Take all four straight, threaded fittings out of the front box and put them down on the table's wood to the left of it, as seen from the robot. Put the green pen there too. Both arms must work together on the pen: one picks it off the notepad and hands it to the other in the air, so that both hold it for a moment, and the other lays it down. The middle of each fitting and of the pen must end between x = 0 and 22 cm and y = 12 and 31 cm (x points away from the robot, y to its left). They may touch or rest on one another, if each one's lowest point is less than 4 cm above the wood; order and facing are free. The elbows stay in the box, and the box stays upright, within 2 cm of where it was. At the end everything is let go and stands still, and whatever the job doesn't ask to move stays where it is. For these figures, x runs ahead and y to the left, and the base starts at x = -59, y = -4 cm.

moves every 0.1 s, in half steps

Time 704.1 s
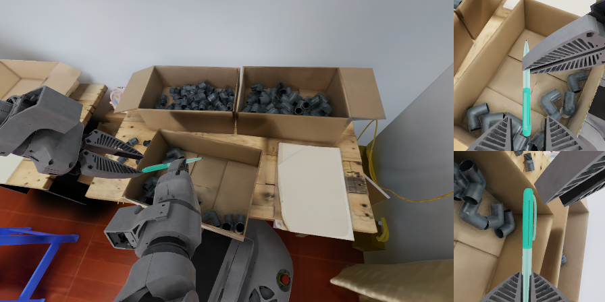C560 R463607303485558580489419557007e545546197 L441599298549587510519500402034e337495245 E500530

L504504500
L508510503
L515522505
L522530506
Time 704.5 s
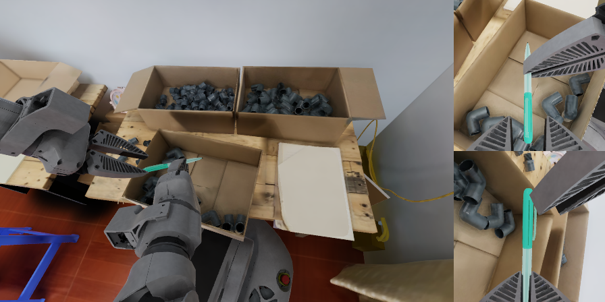C560 R463607303485558580489419557007e545546197 L444601299549587510519501402034e339495247 E500530

L524534505
L526534504
L519528503
L512520502
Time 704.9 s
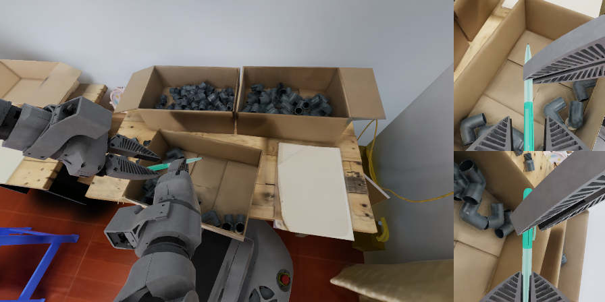C560 R463607303485558580489419557007e545546197 L448606300549587510519501402034e344495250 E500530

L504510500498500501495e514492507
L502504499498500501495e508492503
L502494506502500499490
L502498504502500499490
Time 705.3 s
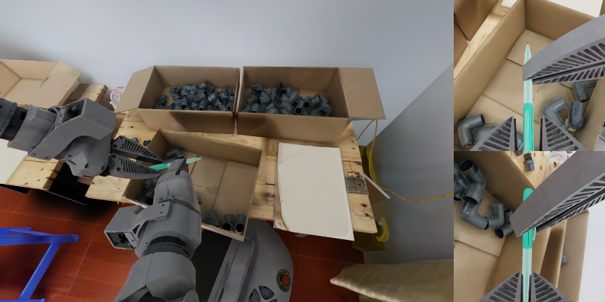C560 R463607303485558580489419557007e545546197 L449607300549587510519500402023e345494251 E500530

L500500500500500500490
L500500500500500500490
L500500500500500500492
L500500500500500500494
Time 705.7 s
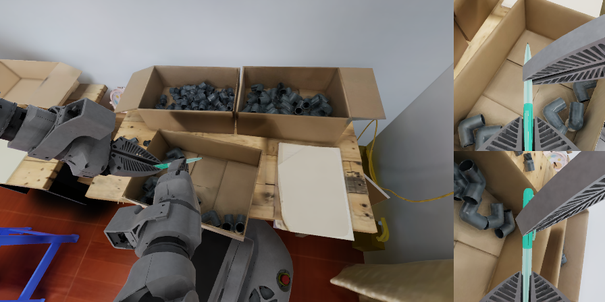C560 R463607303485558580489419557007e545546197 L449607300549587510519500402009e345494251 E500530

L500500500500500500495
L500500500500500500495
L500500500500500500495
L500500500500500500495
L500500500500500500505
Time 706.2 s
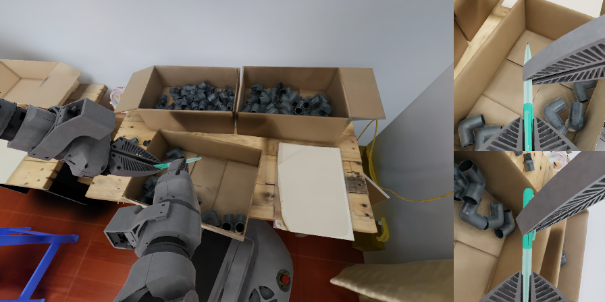C560 R463607303485558580489419557007e545546197 L449607300549587510519500402008e345494251 E500530

hold
hold
hold
R502500499502500499526
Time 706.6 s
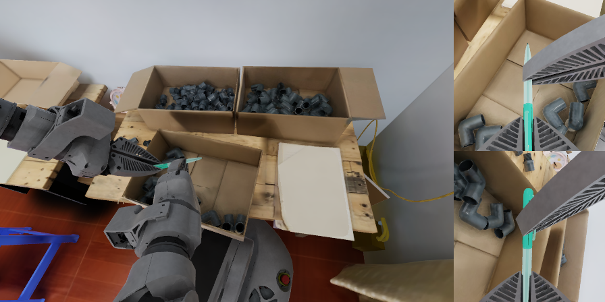C560 R463607303485558580489419557012e545546197 L449607300549587510519500402008e345494251 E500530

R502500499502498499526
R501496491500498500515
R499488487
R504478474 L486500504
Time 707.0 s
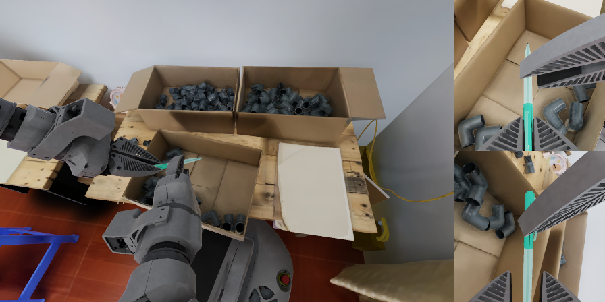C560 R463606301484558580489418557031e546545196 L448607300549587510519500402008e344495251 E500530

R511470463 L472498505
R513466458 L442496511500504500500
R513468458 L419492514500506500500
R509476470 L403484521500504500500
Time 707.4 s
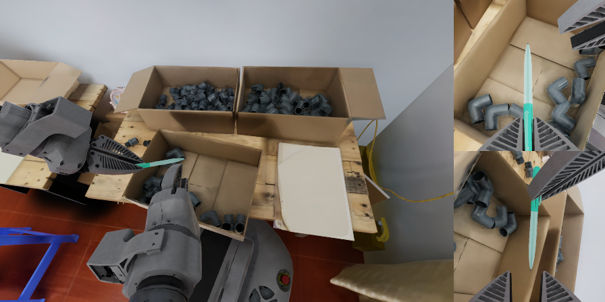C560 R465600293484558580489418557031e549542193 L435607302548587508515500401008e337498245 E500530

R508482482 L393480525499504498500
R505490491 L390480527501504497500
R504496498 L392480526500504496500
L407476537506506493500
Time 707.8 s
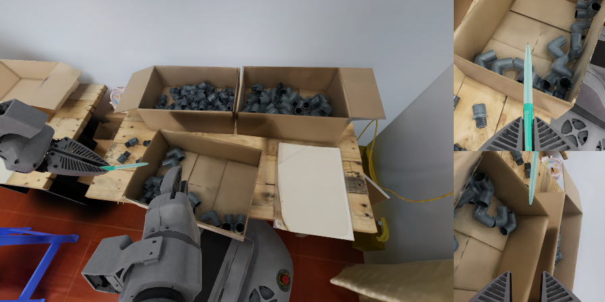C560 R465599291484558580489418557031e550542192 L411610302547588502511496401008e328503236 E500530

L405474553510508494500
L421502550511508495500
L442542537509506496500
L466594508502506499500
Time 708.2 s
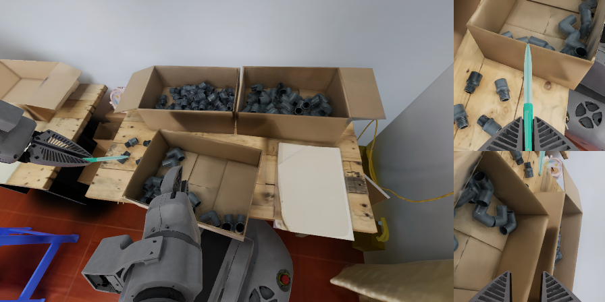C560 R465599291484558580489418557031e550541192 L398614310550586504506501400008e328503235 E500530

L480620498500504500500
Re499490507 L487626484496504502500
Re499488507 L487624479495504504500
R499496503 L490596482494504502500
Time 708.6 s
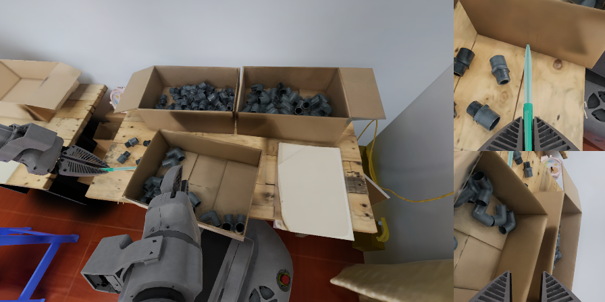C560 R466598291484558580489418557031e550540193 L396634311550586504504502400008e334506244 E500530

L492574482494504502500
L493544488e511520515
L496524491e500516504
L494516492
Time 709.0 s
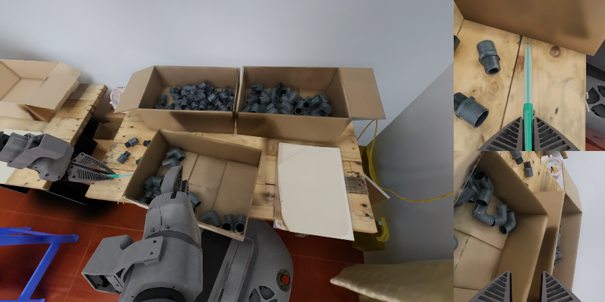C560 R466598291484558580489418557031e550540193 L396641309550586502502501400008e337509248 E500530

L493510494
L496504500
L496504502
L496504502
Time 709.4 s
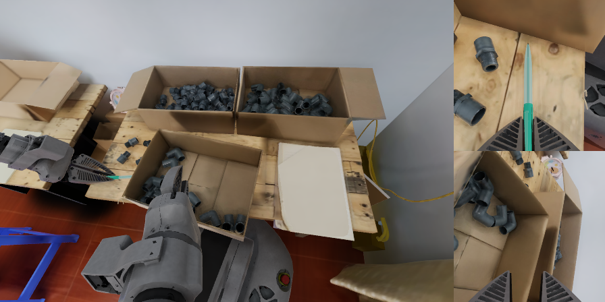C560 R466598291484558580489418557031e550540193 L396642309550587502502501400008e337510248 E500530

hold
hold
hold
L500500500500500500514
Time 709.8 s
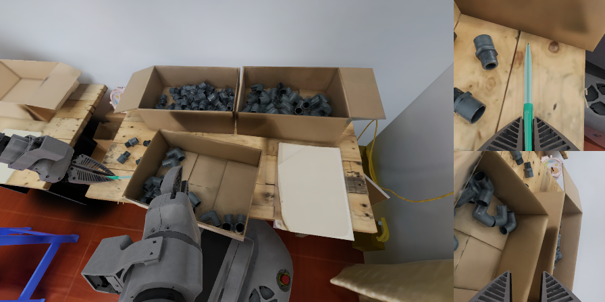C560 R466598291484558580489418557031e550540193 L395642309550587502502501400010e337510248 E500530

L500500500500500500513
L500500500500500500508
hold
hold
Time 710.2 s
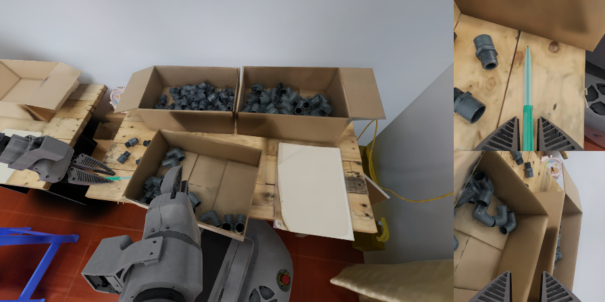C560 R466598291484558580489418557031e550540193 L395642309550587502502501400019e337510248 E500530

hold
L496490500
L491482499
L480464500
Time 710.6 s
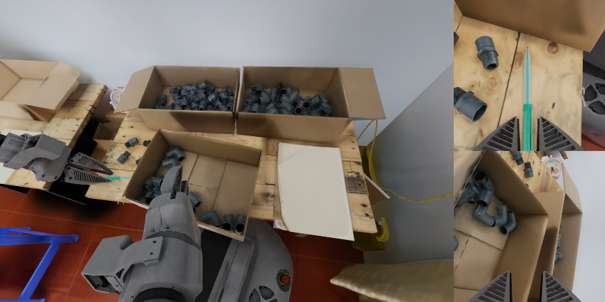C560 R466598291484558580489418557031e550540193 L395640309550587502502501400019e336509247 E500530

L470448502
L466430508
L464420508
L471418514
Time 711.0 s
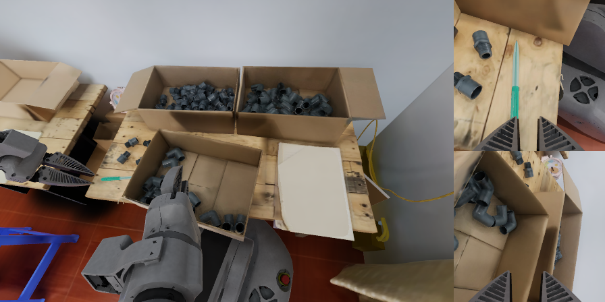C560 R466598291484558580489418557031e550540193 L386632305548587498502497400019e329509238 E500530

L478408535503500497500
L485448521
L492486508
hold
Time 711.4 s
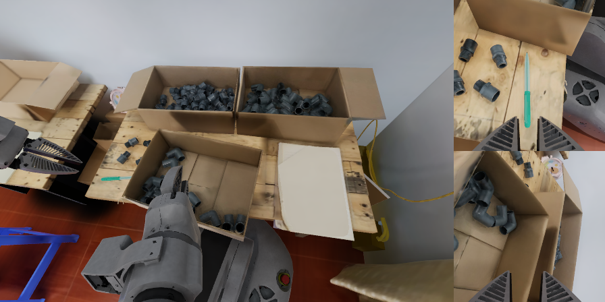C560 R466598291484558580489418557031e550540193 L383620309550587500502499400019e328506236 E500530

hold
hold
hold
hold
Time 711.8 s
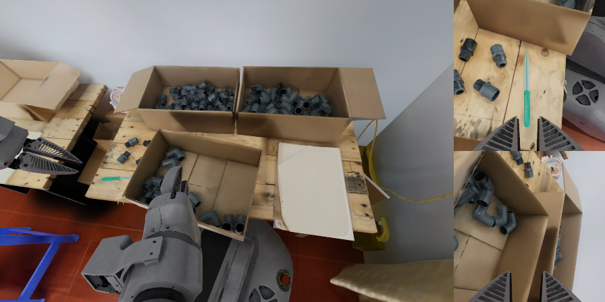C560 R466598291484558580489418557031e550540193 L383620309550587500502499400019e328506236 E500530

hold
hold
hold
hold
